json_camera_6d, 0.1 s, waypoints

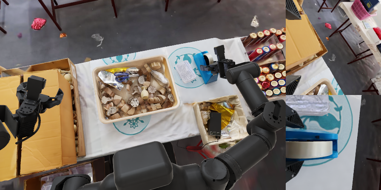R 412 -195 1142, -17 -26 95, 94 -32 8, 66. L -409 -41 751, -18 -51 84, 91 25 34, 107. Camera 1119, 0 -27 -96
{"right": {"position": [0.412, -0.195, 1.142], "rotation": [-0.284, -0.912, -0.296, 0.944, -0.320, 0.082], "gripper": 0.066}, "left": {"position": [-0.409, -0.041, 0.751], "rotation": [0.387, -0.820, -0.421, 0.905, 0.250, 0.343], "gripper": 0.107}}

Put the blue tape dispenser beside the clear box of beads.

{"right": {"position": [0.409, -0.190, 1.156], "rotation": [-0.287, -0.912, -0.292, 0.942, -0.324, 0.086], "gripper": 0.025}, "left": {"position": [-0.409, -0.041, 0.751], "rotation": [0.386, -0.821, -0.421, 0.906, 0.249, 0.343], "gripper": 0.108}}
